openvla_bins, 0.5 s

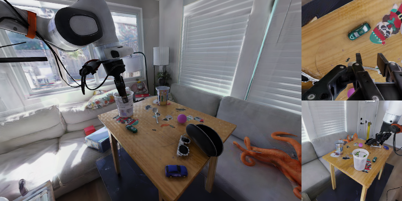R -113 -8 510, 19 87 46, -26 -40 88, 32. Camera 357, -3 -92 -38

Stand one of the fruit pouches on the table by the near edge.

112 87 192 132 227 190 91
